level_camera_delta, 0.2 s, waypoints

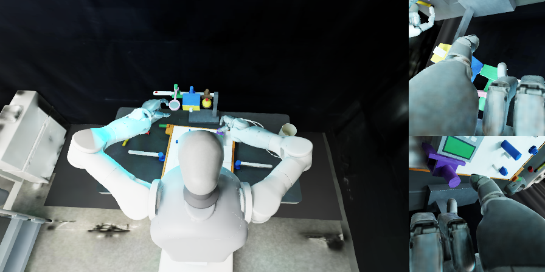R 105 1167 684, -39 92 4, -29 -9 -95, 38, tips -49 -73 200, -46 -122 201, -24 -78 97, -3 -79 92, 16 -86 81. L -206 1055 736, 52 81 28, -22 -19 96, 49, tips -50 70 196, -48 129 197, -24 80 99, -4 81 93, 14 86 82. Camera 1281, 1 88 47, 100 -1 0

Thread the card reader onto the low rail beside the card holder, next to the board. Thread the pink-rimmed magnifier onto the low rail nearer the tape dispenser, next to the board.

R500500500500500500499t499501500 L492470536500505509503
